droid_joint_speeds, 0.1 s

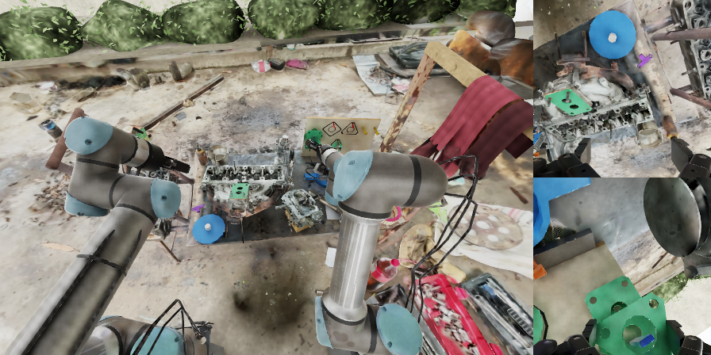R joints 77 -56 113 -212 -72 25, 752 -257 176, 91 11 -40, 12 86 50, 73. L joints 75 -110 113 -124 -95 8, 480 285 376, 48 -23 -85, 42 91 0, 82. Camera -43 26 924, 63 -4 -77, -8 -100 -2

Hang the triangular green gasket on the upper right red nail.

[-0.01, -0.06, 0.14, -0.07, 0.01, 0.00, 0.63, 0.00, 0.00, 0.00, 0.00, 0.00, 0.00, 0.07]
